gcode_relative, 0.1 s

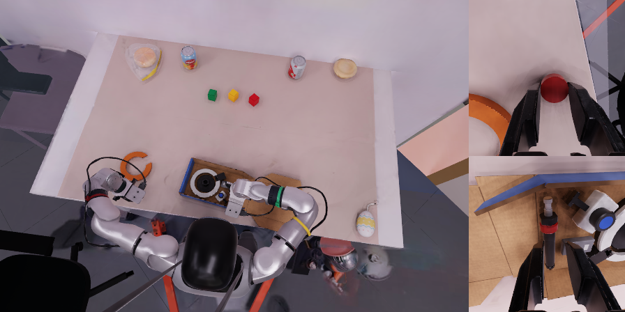R 249 -32 35, 14 16 -98, 17 97 18, 22. L 202 338 16, -9 -23 -97, -94 34 1, 27. Camera 2 -39 1057, 36 2 -93, 10 -99 2

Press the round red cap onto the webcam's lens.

T1 G91 G1 X-0.4 Y-1.1 Z2.9 A0.0 B0.0 C0.0 S21.3
T2 G91 G1 X0.0 Y0.0 Z0.0 A0.0 B0.0 C0.0 S0.0
